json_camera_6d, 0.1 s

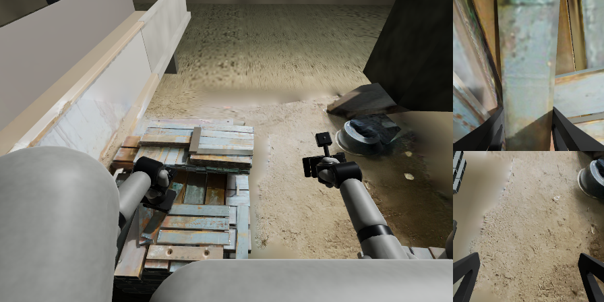R 336 42 810, 12 -8 99, 98 -16 -13, 89. L -218 196 775, -1 60 80, 96 23 -16, 42. Base. Camera 717, 0 -69 -72
{"right": {"position": [0.336, 0.042, 0.810], "rotation": [-0.169, -0.984, -0.055, 0.978, -0.161, -0.131], "gripper": 0.089}, "left": {"position": [-0.218, 0.196, 0.775], "rotation": [0.279, -0.764, 0.582, 0.960, 0.231, -0.158], "gripper": 0.042}, "base": [0.000, 0.000, 0.000]}

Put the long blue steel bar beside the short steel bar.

{"right": {"position": [0.336, 0.042, 0.810], "rotation": [-0.170, -0.984, -0.055, 0.978, -0.161, -0.131], "gripper": 0.089}, "left": {"position": [-0.218, 0.195, 0.774], "rotation": [0.280, -0.763, 0.582, 0.960, 0.227, -0.164], "gripper": 0.025}, "base": [0.000, 0.000, -0.001]}
